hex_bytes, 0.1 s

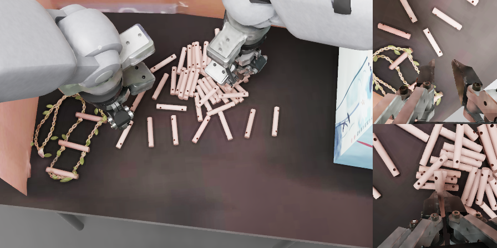R 99 967 449, 1 100 0, -81 0 59, 9. L -118 902 332, 5 100 3, 57 -1 -82, 22. Camera 1014, 0 94 34, 100 0 0

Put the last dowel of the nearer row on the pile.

7D482781A7FA8097D8FFF7E38127F68187E37F4C03
